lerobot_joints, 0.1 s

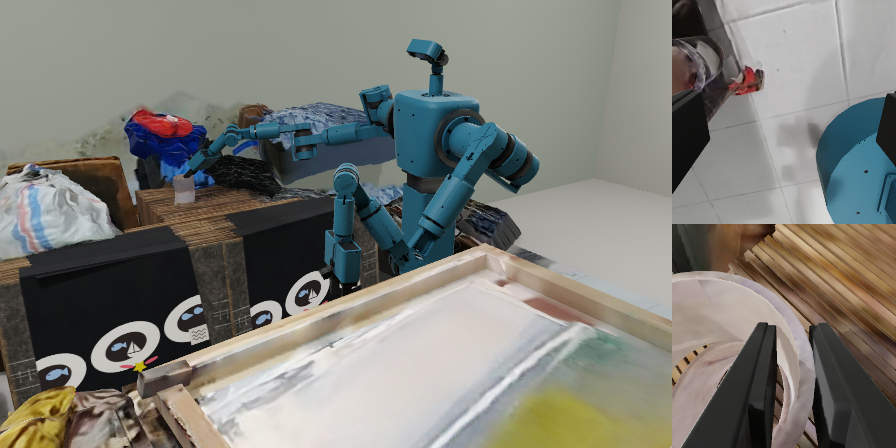R joints 161 -47 25 29 58 -39 -149, 698 -894 704, 63 -35 -69, -59 -80 -14, 12. L joints -125 -89 105 -111 -15 142 -24, 472 417 709, 4 -2 -100, -1 -100 2, 72. Camera 940 1679 1394, -32 -88 -34, -94 34 0
{"right_j1.pos": 161.0, "right_j2.pos": -46.6, "right_j3.pos": 25.5, "right_j4.pos": 29.3, "right_j5.pos": 57.9, "right_j6.pos": -39.1, "right_j7.pos": -148.5, "right_grip.pos": 17, "left_j1.pos": -124.9, "left_j2.pos": -89.2, "left_j3.pos": 104.8, "left_j4.pos": -111.0, "left_j5.pos": -15.3, "left_j6.pos": 141.5, "left_j7.pos": -23.6, "left_grip.pos": 100}

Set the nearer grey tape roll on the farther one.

{"right_j1.pos": 161.2, "right_j2.pos": -46.9, "right_j3.pos": 25.7, "right_j4.pos": 28.3, "right_j5.pos": 59.0, "right_j6.pos": -39.0, "right_j7.pos": -150.1, "right_grip.pos": 0, "left_j1.pos": -124.9, "left_j2.pos": -89.2, "left_j3.pos": 104.8, "left_j4.pos": -111.0, "left_j5.pos": -15.3, "left_j6.pos": 141.5, "left_j7.pos": -23.6, "left_grip.pos": 100}
